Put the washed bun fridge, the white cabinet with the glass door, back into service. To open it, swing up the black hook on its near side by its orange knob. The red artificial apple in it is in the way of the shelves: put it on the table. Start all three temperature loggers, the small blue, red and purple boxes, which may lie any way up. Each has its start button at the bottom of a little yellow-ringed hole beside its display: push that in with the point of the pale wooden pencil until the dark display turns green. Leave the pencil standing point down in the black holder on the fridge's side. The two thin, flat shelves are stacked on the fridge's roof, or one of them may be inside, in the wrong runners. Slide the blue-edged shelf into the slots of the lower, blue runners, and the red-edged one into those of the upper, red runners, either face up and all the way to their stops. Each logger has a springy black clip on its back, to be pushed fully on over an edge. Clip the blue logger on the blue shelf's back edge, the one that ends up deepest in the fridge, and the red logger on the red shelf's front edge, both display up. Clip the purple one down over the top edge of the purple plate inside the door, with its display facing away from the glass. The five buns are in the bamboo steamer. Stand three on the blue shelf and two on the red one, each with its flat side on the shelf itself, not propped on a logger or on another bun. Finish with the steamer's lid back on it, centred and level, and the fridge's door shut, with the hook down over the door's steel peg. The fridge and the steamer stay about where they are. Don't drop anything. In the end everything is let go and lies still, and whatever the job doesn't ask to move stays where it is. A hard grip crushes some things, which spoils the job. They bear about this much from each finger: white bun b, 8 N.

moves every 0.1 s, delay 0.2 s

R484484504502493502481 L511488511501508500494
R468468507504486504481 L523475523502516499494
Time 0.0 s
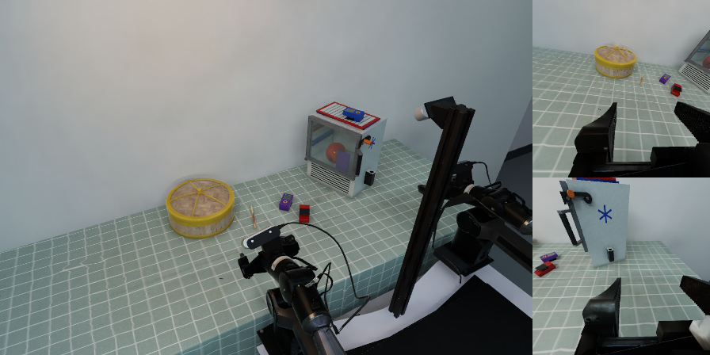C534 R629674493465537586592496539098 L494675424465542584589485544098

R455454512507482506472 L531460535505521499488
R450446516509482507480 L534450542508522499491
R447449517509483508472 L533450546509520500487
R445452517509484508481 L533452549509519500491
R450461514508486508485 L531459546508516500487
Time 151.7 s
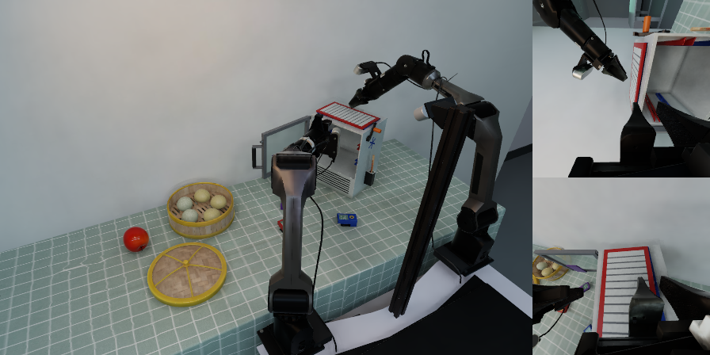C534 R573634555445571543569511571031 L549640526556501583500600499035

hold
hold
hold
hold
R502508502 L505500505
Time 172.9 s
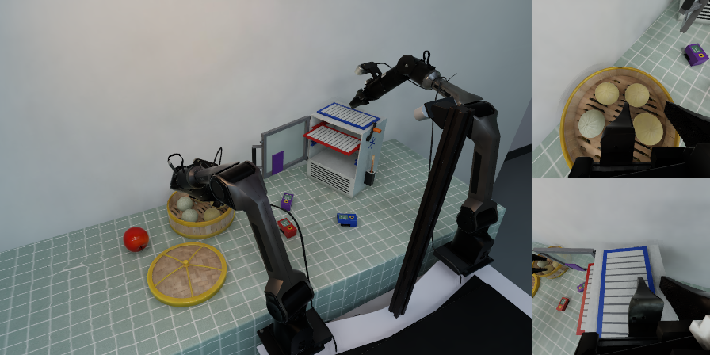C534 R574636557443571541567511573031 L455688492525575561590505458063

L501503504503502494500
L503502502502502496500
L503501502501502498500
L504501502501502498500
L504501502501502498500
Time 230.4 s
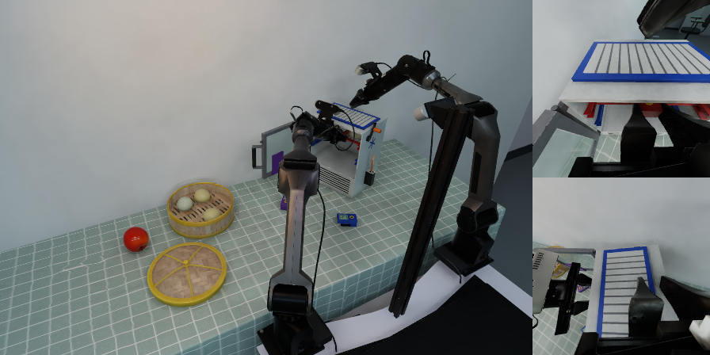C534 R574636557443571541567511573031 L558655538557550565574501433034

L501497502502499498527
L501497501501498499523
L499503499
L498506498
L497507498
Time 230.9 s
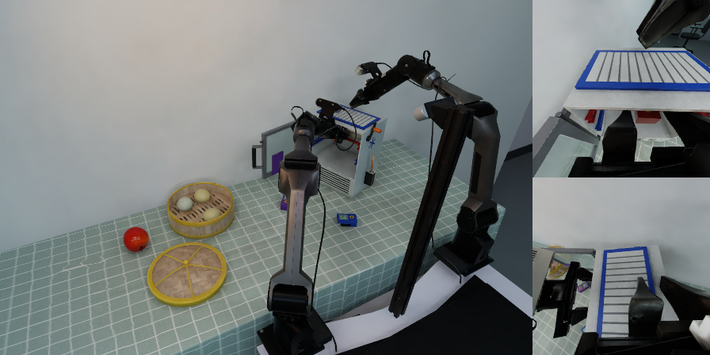C534 R574636557443571541567511573031 L559652539558547567575501434060

L498505498
L494503495
L491500491
L488499488
L486497488
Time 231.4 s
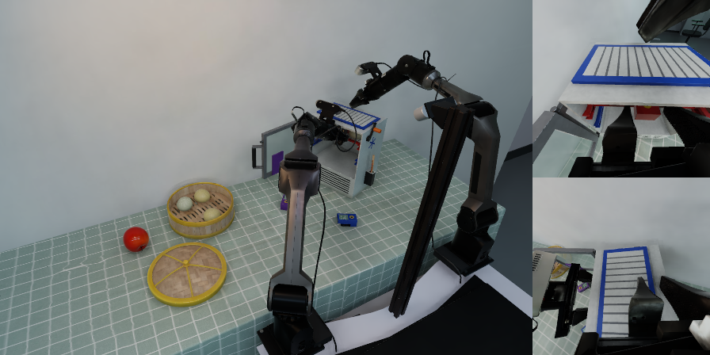C534 R574636557443571541567511573031 L559654537557549566575501434060

L480499484
L477501481
L477502481
L480501485
L483500488
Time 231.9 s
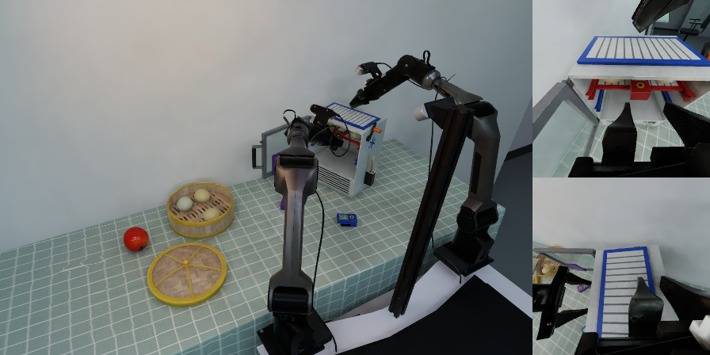C534 R574636557443571541567511573031 L552655529558550565575500434060

L487500490
L489500492
L491500494
L492500495
L492500495
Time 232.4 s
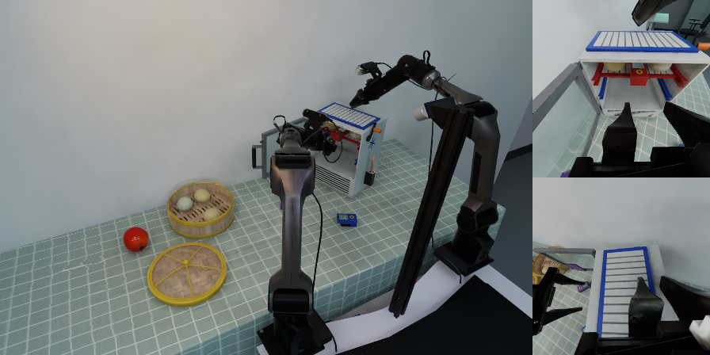C534 R574636557443571541567511573031 L547655524557549566575501434060

L492501495
L493500496
L495500497
L497499499
hold
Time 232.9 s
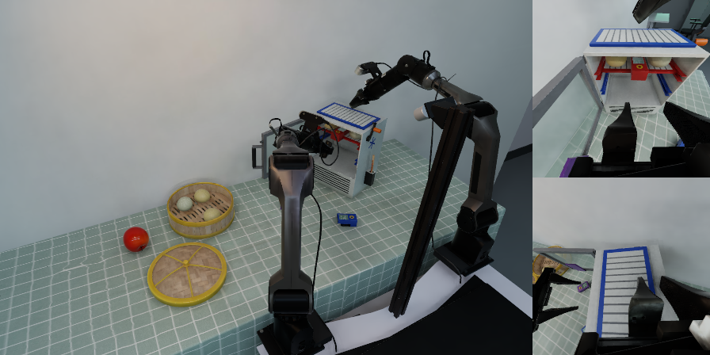C534 R574636557443571541567511573031 L544656522557549566575501434060

hold
hold
L495512496498499507500
L490525492495497515500
L483533491495495521491
L480534492496493524491
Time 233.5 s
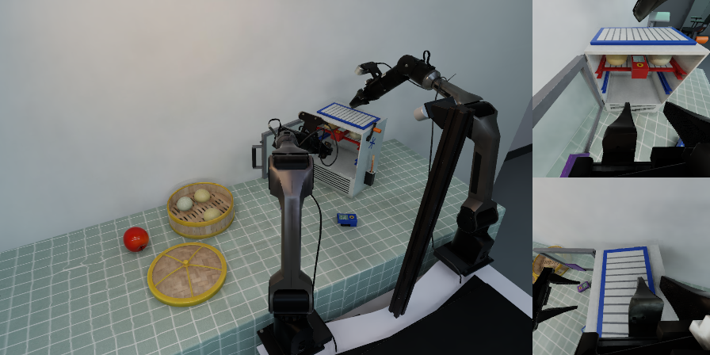C534 R574636557443571541567511573031 L542658521553553566576504435060

L478527494500493524495
L476520497503494525500
L478510501507496524500
L480504504510497523500
L486496507514500521494
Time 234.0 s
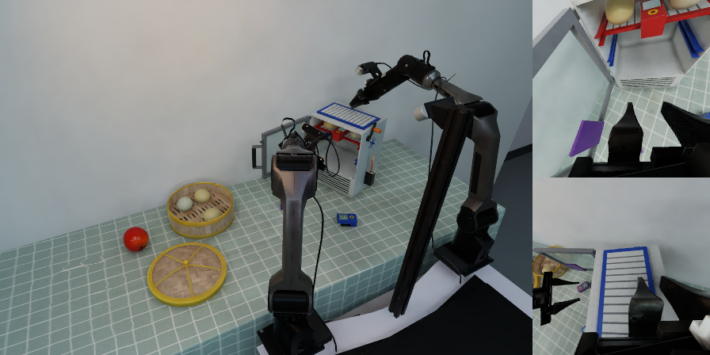C534 R574636557443571541567511573031 L533670517528568568575529440052

L491490510516503520494
L496484512518506519500
L499480513519507518500
L500478513519507518494
L500477513520507519494
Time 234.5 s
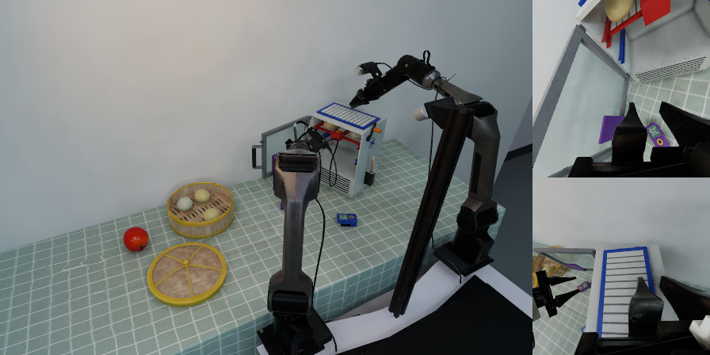C534 R574636557443571541567511573031 L529667520513559580561559446046

L498475513520506519500
L497474513520505519500
L497471514520504519493
L497470514520504518493
L503469513521506516500
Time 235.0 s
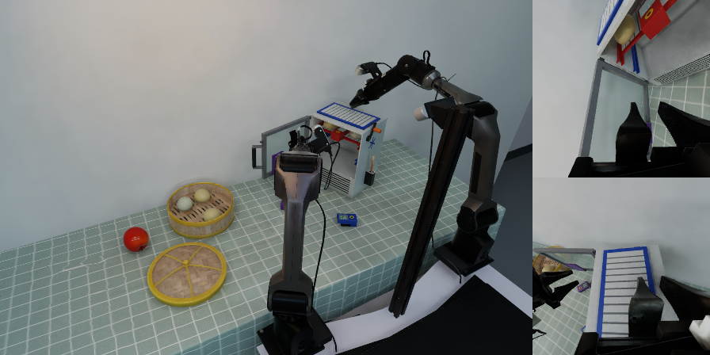C534 R574636557443571541567511573031 L527658525507540591538584460038

L509470512520509514500
L517474509519513513500
L523477508518515511500
L528480505517518509500
L531482503516519507500
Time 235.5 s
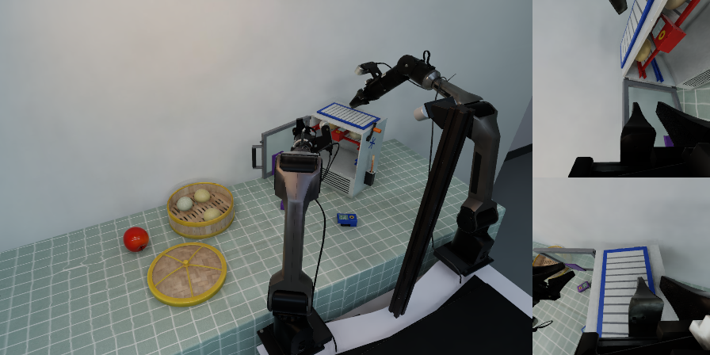C534 R574636557443571541567511573031 L531646529515517598516597481035

L523487502511514504500
L522490500509514503500
L521493499507514503500
L522494498507514503500
L517496498505511502500
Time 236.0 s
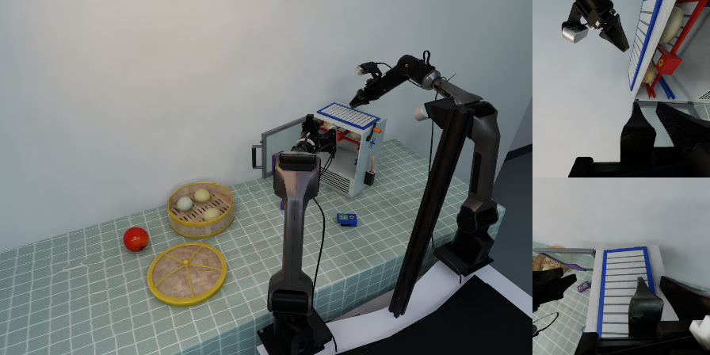C534 R574636557443571541567511573031 L540642529533504594506600494035

L514498498504510501500
L512500498503509501500
L512500498502509501500
L513501498502508501500
L512501498502508501500
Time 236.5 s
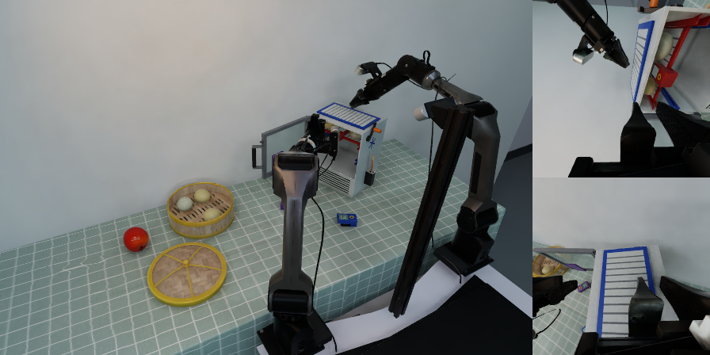C534 R574636557443571541567511573031 L545641527545501589502600498035

L512501498502508501500
L511501499502508501500
L508501500501506500500
L505501501501503499500
L503501501
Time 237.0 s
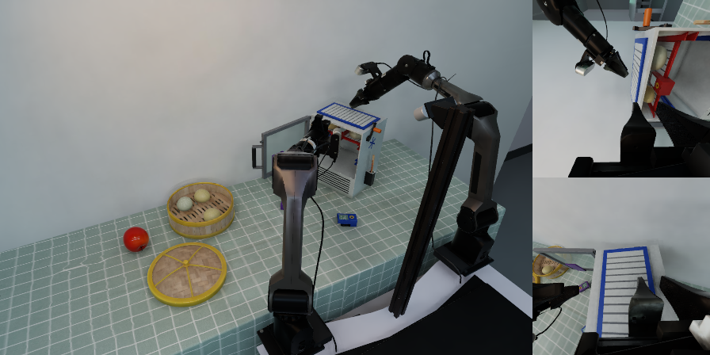C534 R574636557443571541567511573031 L549641526553501585499600500035

L502501501
L502501501
L502501501
L502501501
L501500501
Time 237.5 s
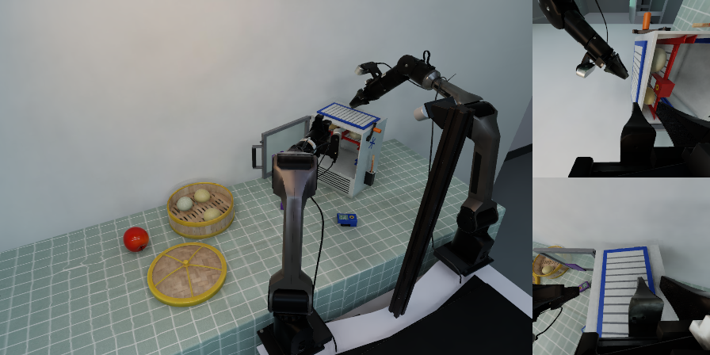C534 R574636557443571541567511573031 L549641526553500585499600500035

hold
L500498501
hold
hold
hold
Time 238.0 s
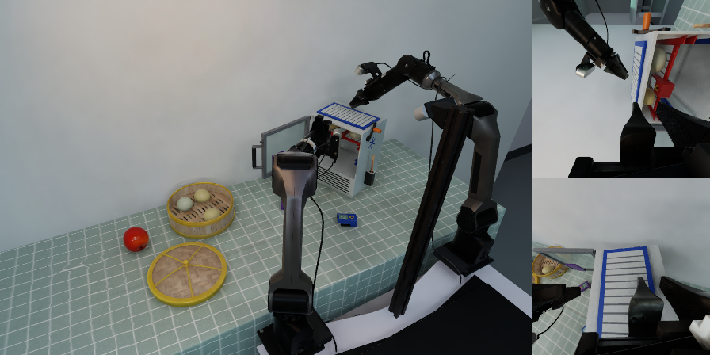C534 R574636557443571541567511573031 L549641526554500584500600501035

hold
R501508500 L504500504499501500500
R503516501501500499500 L509500509
R503520501 L510501512
R502517501 L512504513
R501507500 L512506514498501502500
R501503500 L512506514498501502500
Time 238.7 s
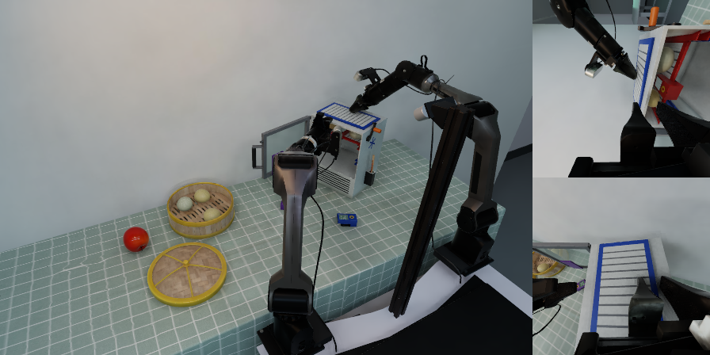C534 R574642558444572541567511573031 L551640530554498584502600502035

R496503494 L508505509498500502500
R491504489 L505505504498500502500
R489504486 L503505501
R487504484 L503504501
R487504483 L502504500
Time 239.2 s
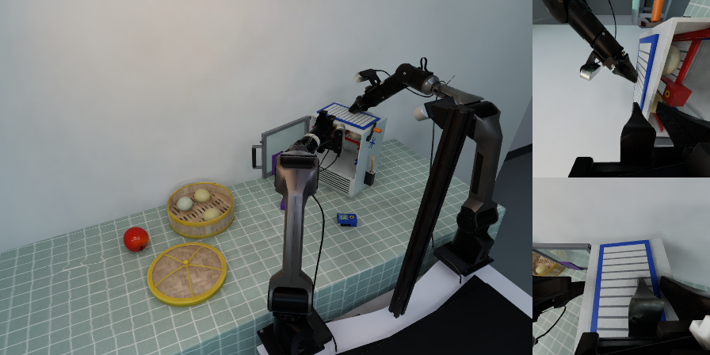C534 R573642556443570543568511573031 L554640534555498584501600501035

R488504483 L502504500
R488504484 L502504500
R490504485 L501502500
R492504487
R495504490
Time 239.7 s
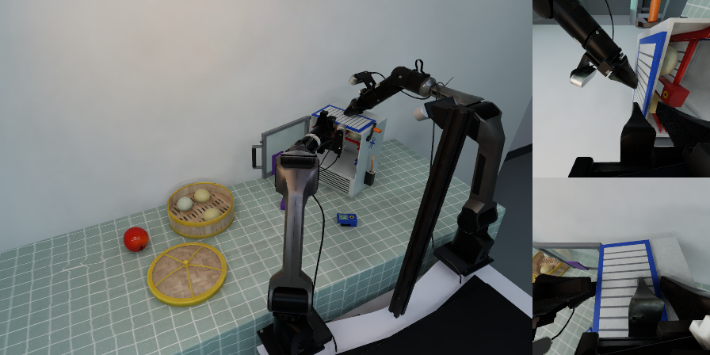C534 R568641551443570543568510573031 L554641534555500584500600500035

R495504491
R495504491
R494504490
R493504489
R495504491
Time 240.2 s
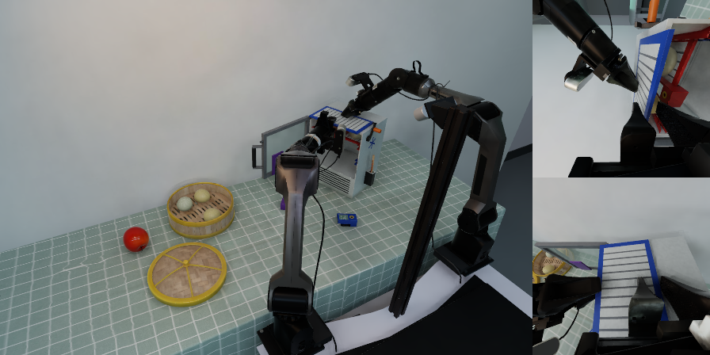C534 R566641549443570543568510573031 L554641534555500584500600500035

R497504493
R499504495
R500504496
R500504496 L500500500500500500466
R500504496 L500500500500500500466
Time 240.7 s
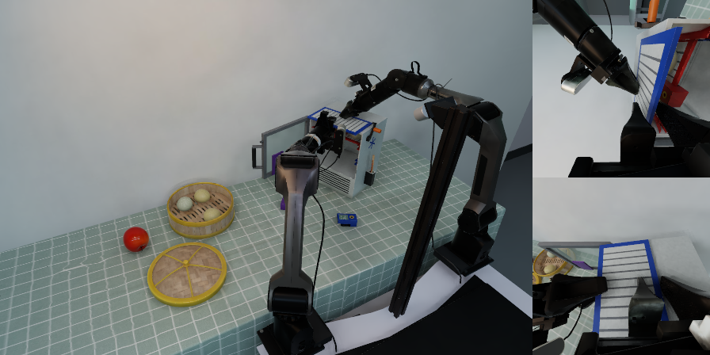C534 R564641548443570543568510573031 L554641534555500584500600500035

R500504496 L500500500500500500481
R500504496
R499504497
R499503497
R500503497
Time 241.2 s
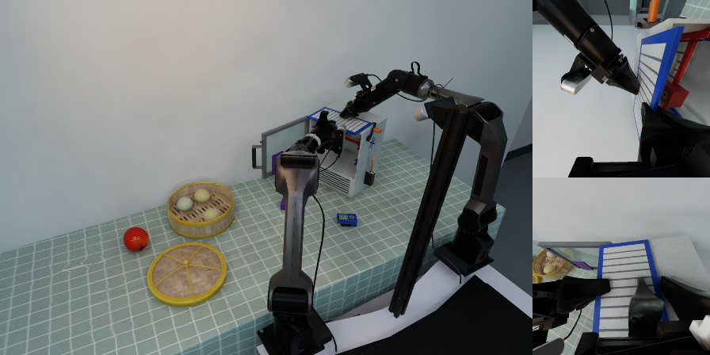C534 R564641547443570543568510573031 L554641534555500584500600500005

R500503497
R500503497
R500503498
R500503498
R500502498
R500502499
R500502499
R500502499
R500502499
R500502499
R500502499
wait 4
R500492499
R500482499
R496476486500497500500
R491469475502495502500
R487467472503494504500 L497500501
R481464461503491506508 L497497502
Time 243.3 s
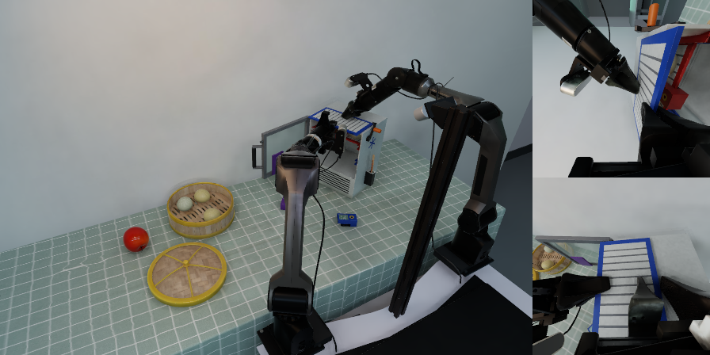C534 R566641546447574541567507574032 L556641533556500583500600500005

R475463450503489507508 L496496503
R471464441502487507500 L494496504497497500496
R472468445500488507500 L494500506497497500496
R471469440499487508500 L492501500497497500496
R486470464504493508500 L491494491
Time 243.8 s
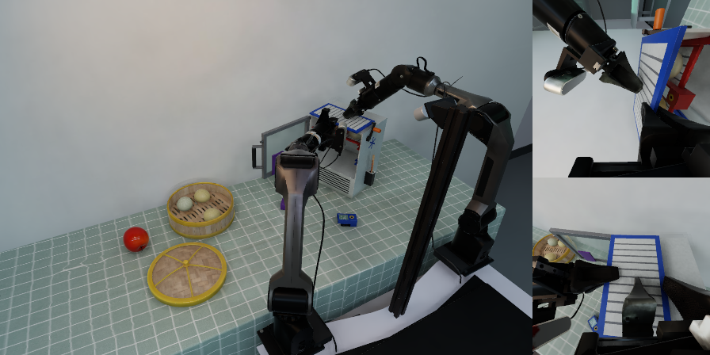C534 R561635529443575534556505583041 L554640533554502584499600499005

R493470472506495507500 L487490485
R495472483506497507500 L490490487
R496473481506497507500 L488491485
R497474477507496507500 L488491482
R496474471507494507500 L486491479
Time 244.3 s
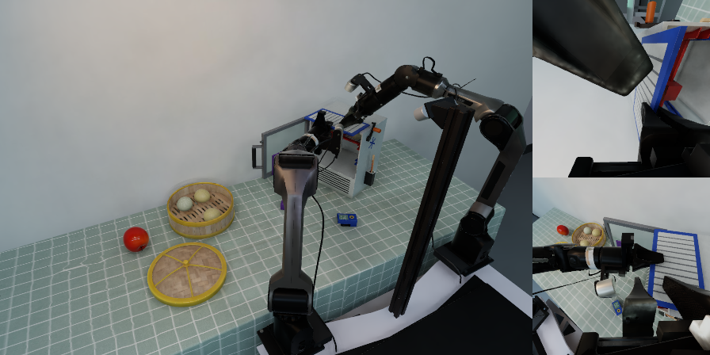C534 R558631513438574526545507589041 L551641530553503584498600497005

R497474482507497507500 L489491484
R499476482507496506506 L490491483
R501477478507495506506 L489492480
R501478471507493506500 L487492477
R500478482506496506500 L491492482
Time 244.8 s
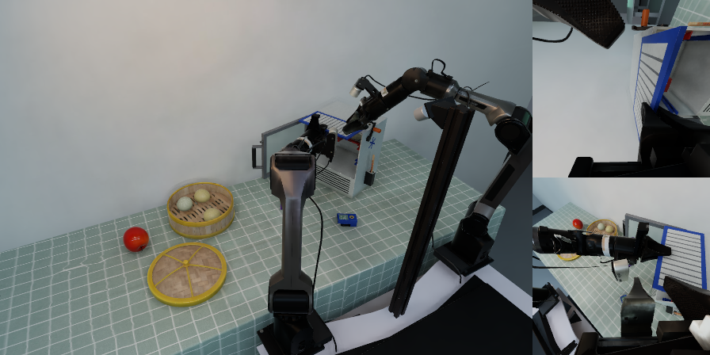C534 R557629498435573520534505594046 L545640524553503585499600497005

R501481482506496506500 L492492479
R503483477506494506500 L492492474
R504485470506492505500 L491492469
R502483481506495506500 L494489476503502499496
R503487483506495505506 L499486486504502499496
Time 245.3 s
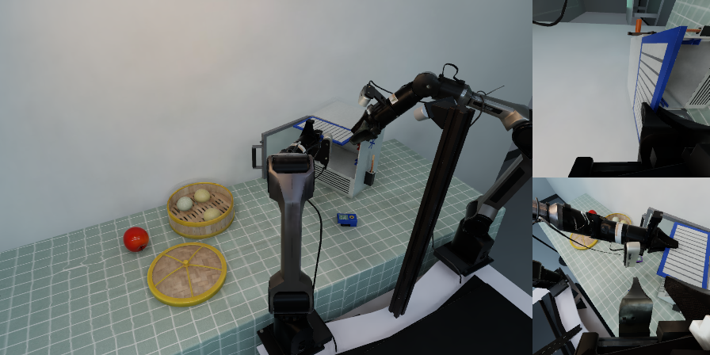C534 R560629483434574512520502598046 L540642515553505585499600495005

R505492480506494504506 L502485493504502499496
R507495473506491503500 L502486495504502499496
R503491483505494504500 L502487495504502499496
R502498487505495502507 L503487495504502498496
R502506488505494499507 L502489496503502498496
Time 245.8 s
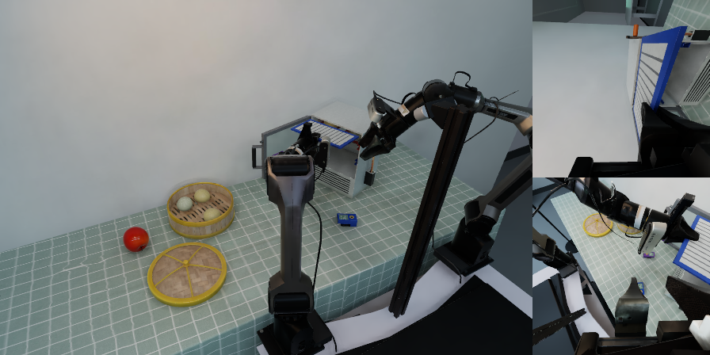C534 R564633470436577505506498600051 L539641512553504585498600496005

R503511487505493497500 L501493498
R501517494504495495507 L500497499
R498521501504497493507
R494521506504499494500
R491525513503501492506
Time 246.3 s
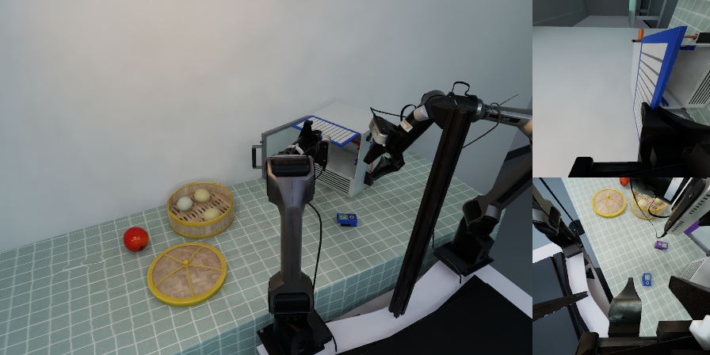C534 R568644462448585500494496600064 L540638511555501584499600499005

R489528518503502491506
R489528521503503491500
R489528525502504491500
R489529529502505492500
R489529531502506492500
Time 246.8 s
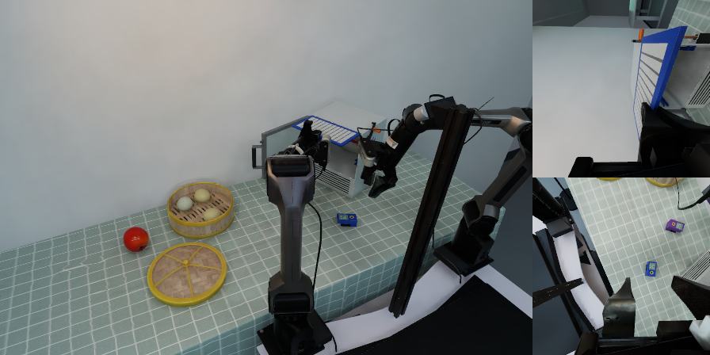C534 R569659465467595500490496599069 L540638511555501584500600499005

R490530532501507492500
R491530533501507492500
R492530534501507492500
R490517528502506496500
R490516528502506497500
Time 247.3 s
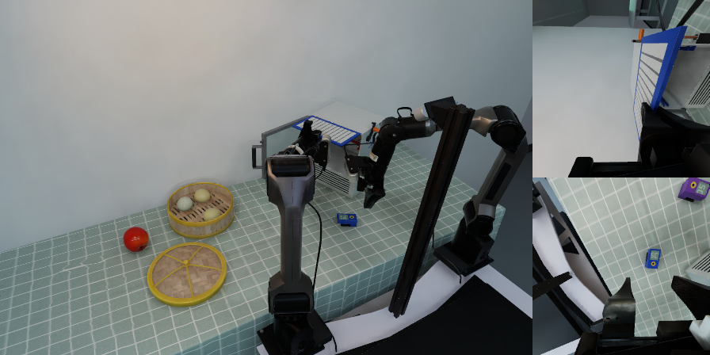C534 R571676473489599499495500600069 L540638511555501584500600499005

R490517530502506498500
R491520532501507497500
R490517530501506498500
R488513525502505501500
R486510521503504504500
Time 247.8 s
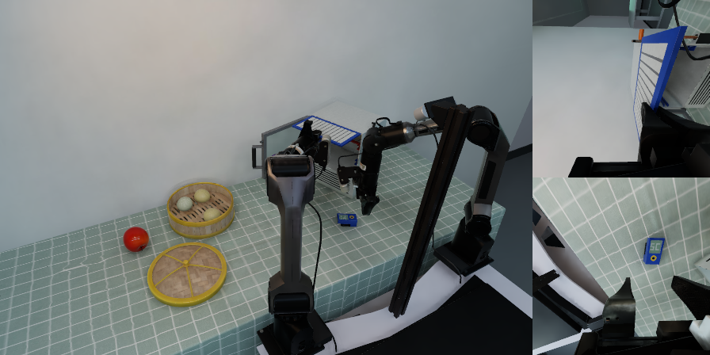C534 R573687479503600497501503600069 L540638511555501584500600499005

R485508518504503506500
R485507517504503506500
R486507517504503506500
R487506517504503506500
R487506516504503506500
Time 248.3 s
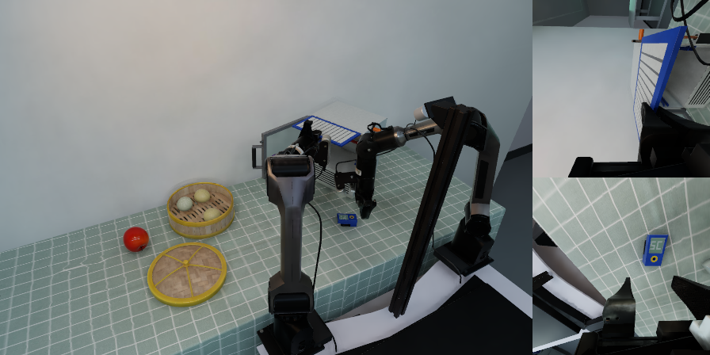C534 R573692480507600496502504600069 L540638511555501584500600499005

R486506516504503507500
R486504516504503507500
R486501516504503507500
R486499516504503507500
R486498515504503506500
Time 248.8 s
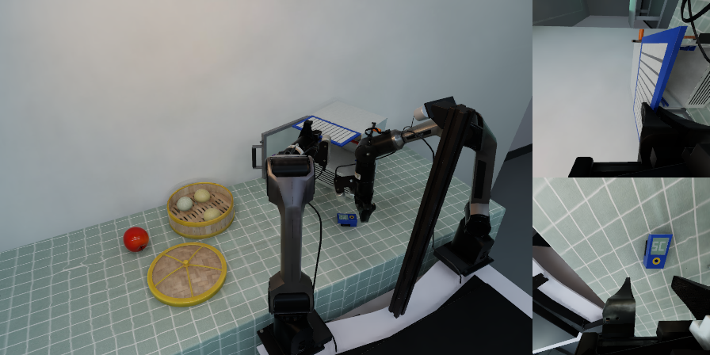C534 R574695480507600496502504600069 L540638511555501584500600499005

R486497515504503506500
R486497515504503506500
R486496515504503507500
R486496513503503506500
R490496509502502505500
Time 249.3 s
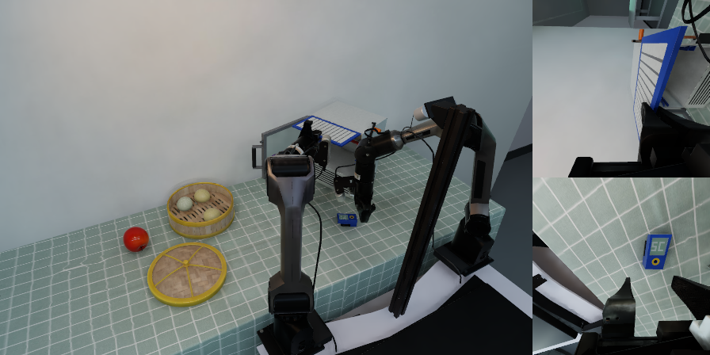C534 R573696482506600497502503600069 L540638511555501584500600499005

R494497505501501503500
R498499502
hold
hold
hold
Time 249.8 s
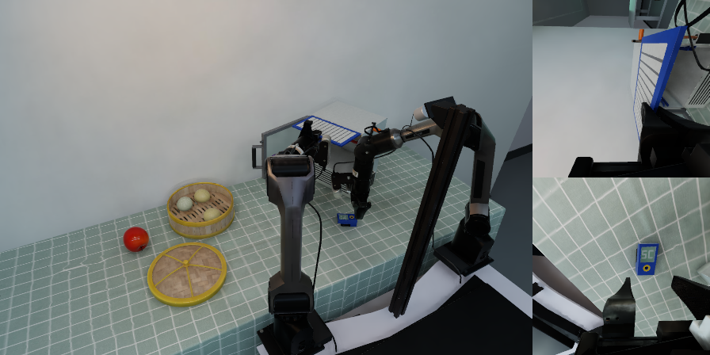C534 R570695484502600499504501600069 L540638511555501584500600499005

R499509501
R498516501
R498517501
R501519499
R504518498
R504517498
R505513498
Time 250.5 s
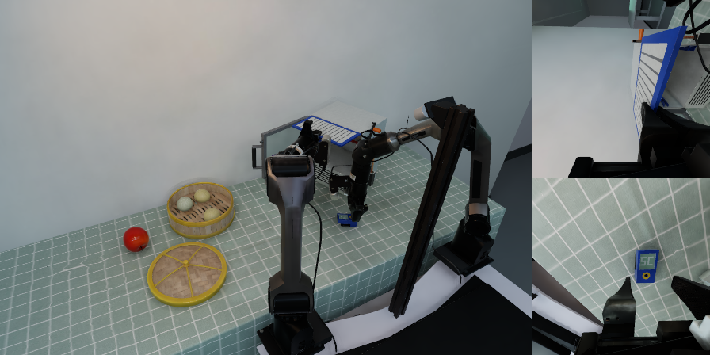C534 R568700485500600500504500600069 L540638511555501584500600499005

R505512498
R505512497
R505513497
R505513497
R505511497
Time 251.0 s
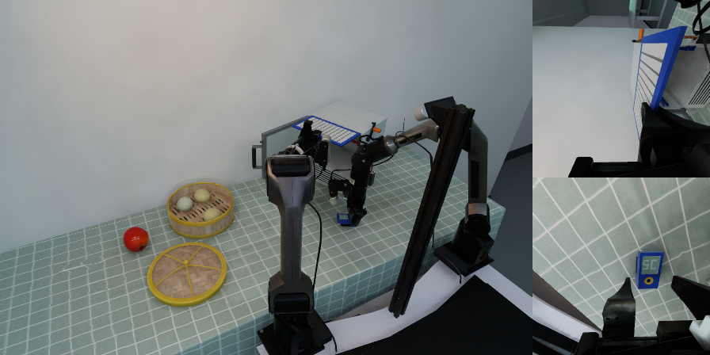C534 R568704485500600500504500600069 L540638511555501584500600499005

R505509497
R505507497
R505505497
R505505497
R506505497
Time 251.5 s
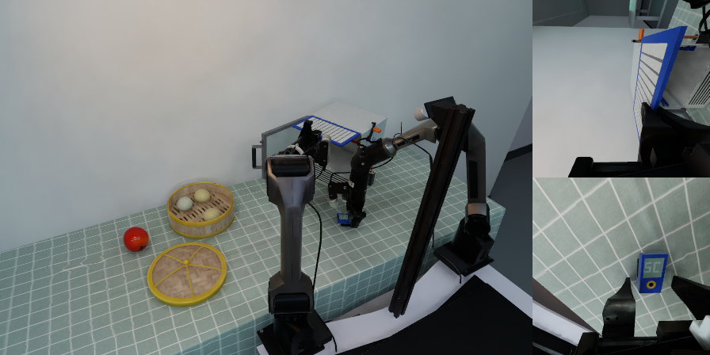C534 R568705485500600500504500600069 L540638511555501584500600499005

R506505497499500498460
R504503497500500498460
R502502498500500499460
R501501499500500499465
R501501500500500499467
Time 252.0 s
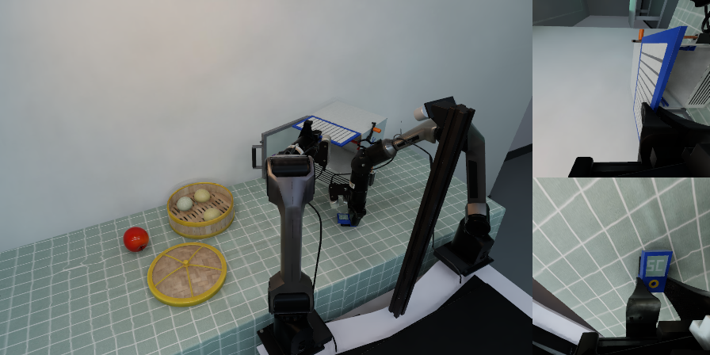C534 R569706485501600499504501600034 L540638511555501584500600499005

R501500499500500499467
R501501499500500499467
hold
hold
hold
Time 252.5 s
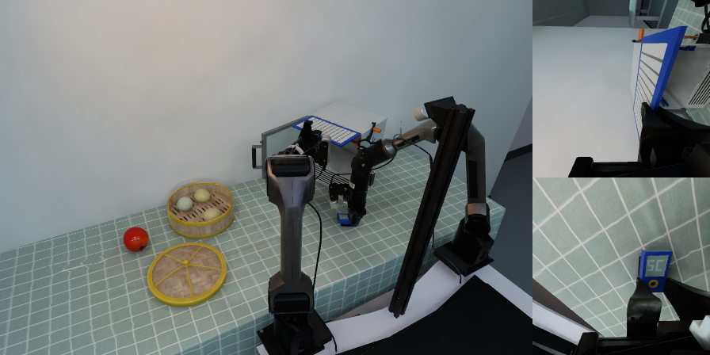C534 R569706485501600499505501600034 L540638511555501584500600499005

hold
R500487500
R500474499
R502473496496495503490
R501475493493491507490
R499484489490486512490
R501492486488484513490
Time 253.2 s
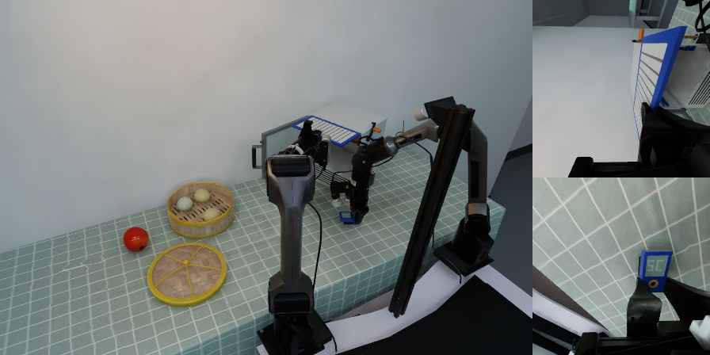C534 R571702484502600497500503600034 L540638511555501584500600499005

R501495486488483516490
R498495488490483519490
R496493493493486519490 L491508492498499503496
R494492496496489518490 L481517484496497505496
R494491498498491517490 L474524479494496507496
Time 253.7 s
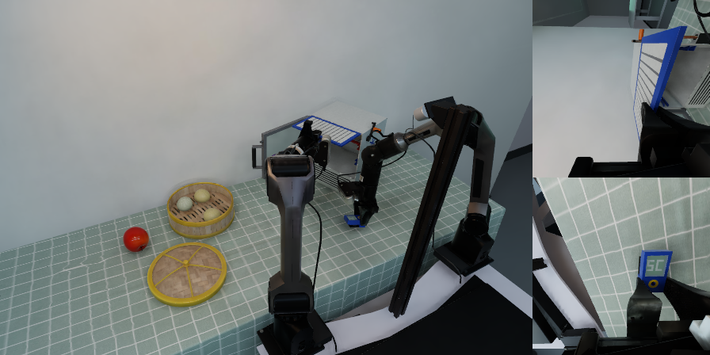C534 R574702479489597478476519595034 L539639511554502584500600498005

R493491499499494514490 L479520483496497507496
R494491500500495514490 L483521481496499507496
R494490502501495515490 L484524477495499508496
R495491503502494516490 L484528472493500508496
R494491503502495513490 L487523478495500507496
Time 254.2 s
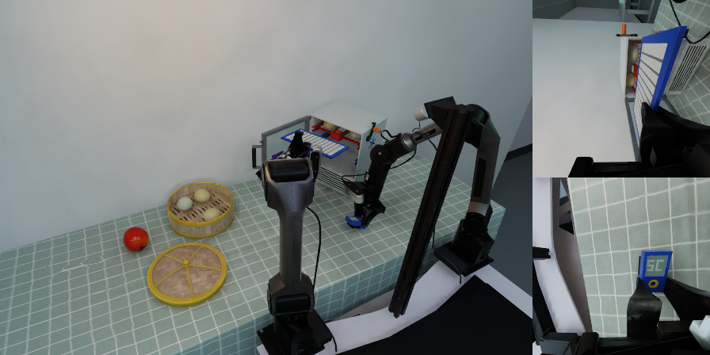C534 R574702478476593473463517591034 L530647502550512586492599490005

R495491505503496514490 L492523476494501507496
R496490507504496515490 L496525473494503507496
R496490508506495516490 L497529468493504508496
R495490508506497513490 L497525475494503507496
R492489504504499509490 L503525474494505507496
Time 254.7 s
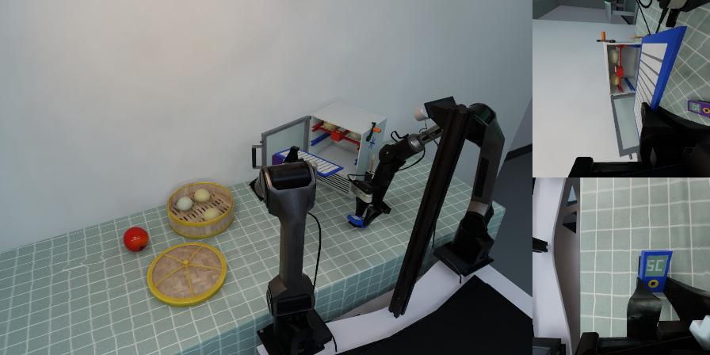C534 R574702479464589473453508588034 L526657491549524583483597482005

R490488501502500506490 L507526472494507507496
R488487498501501504490 L510530468493509508496
R488487499501501504490 L509525474494508507496
R486486498501502504490 L514523475495510506496
R485484500502501504490 L517522474495511506496
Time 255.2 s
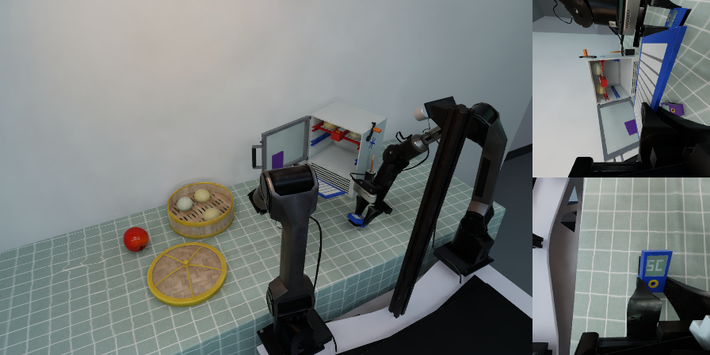C534 R573701478461588474451504587034 L528667479554536576473593475005

R485484500502501504490 L520523474495512506496
R486485501502501504490 L517520478495511506496
R490487502502501504490 L517516481496511505496
R492488503502501504490 L515513484497510504496
R493489504502501504490 L514512485498509503496
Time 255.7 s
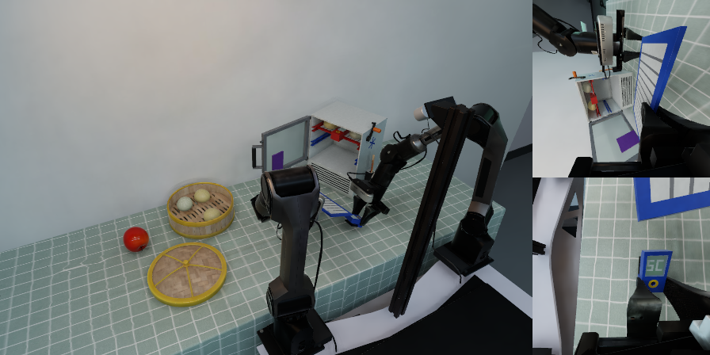C534 R571700477461588474451504587034 L534673471560544566464589474005

R493489504502500504490 L512511487498507503496
R493489503502500504490 L511510489498507503496
R494491503501501503490 L509510491498506502496
R496494502 L508509491498505502496
R497497500 L508509491498505502496
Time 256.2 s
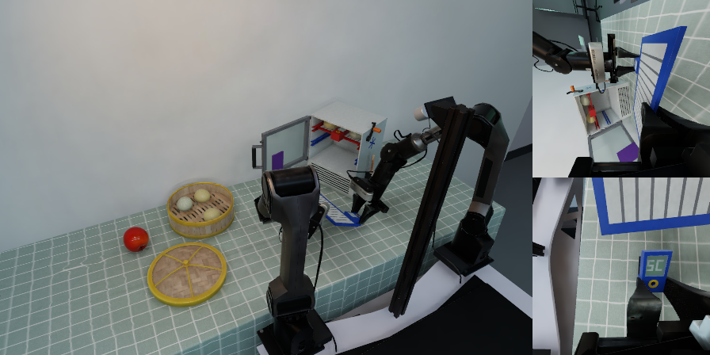C534 R570698478459588475451502587034 L538676467565547560459588476005

R498498500 L509510491497506502496
L507509493498505502496
L505508495498503502496
L503507497
L502507497
